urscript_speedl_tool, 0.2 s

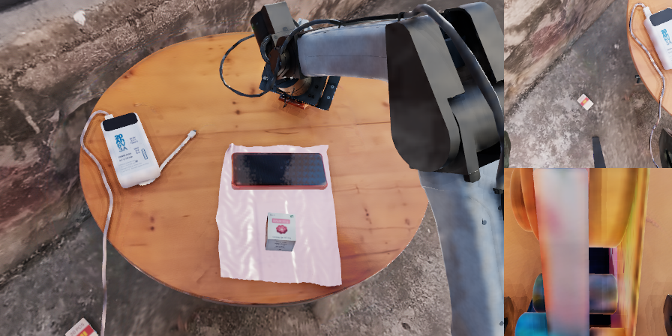R 129 491 567, 33 71 62, 90 -4 -43, 97. L -403 211 228, -3 88 47, 100 0 7, 98. Camera 529, 4 81 59, 100 -5 0

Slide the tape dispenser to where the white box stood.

speedl(in_tool([0.000, 0.000, 0.029, 0.01, 0.00, 0.01]), a=5) # right
rq_move(0) # right
speedl(in_tool([0.000, 0.000, 0.000, 0.00, 0.00, 0.00]), a=5) # left
rq_move(0) # left
